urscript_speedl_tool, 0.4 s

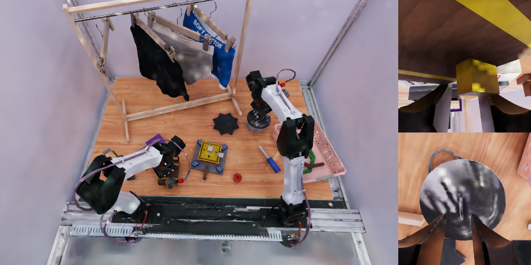R 291 856 616, 44 86 24, 41 5 -91, 29. L -201 920 404, -25 94 25, -78 -4 -62, 31. Camera 956, -1 86 51, 100 1 0

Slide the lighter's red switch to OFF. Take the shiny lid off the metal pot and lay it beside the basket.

speedl(in_tool([-0.001, -0.001, 0.002, 0.00, -0.01, 0.01]), a=5) # right
rq_move(173) # right
speedl(in_tool([-0.002, -0.033, 0.001, 0.01, 0.00, 0.00]), a=5) # left
rq_move(166) # left
